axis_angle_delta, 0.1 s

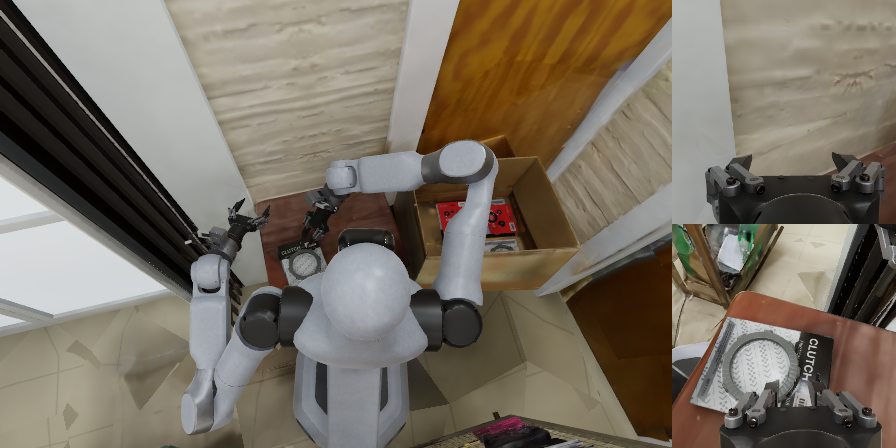R 313 164 73, -30 43 -85, 82 58 0, 33. L 415 324 155, 92 -27 -29, -27 -96 3, 90. Camera -176 34 1165, 45 2 -89, 2 -100 -2

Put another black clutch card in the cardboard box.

right position: -0.1 0.6 -0.2; rotation: -0.63 -0.61 0.48 0.2; gripper: 3.4
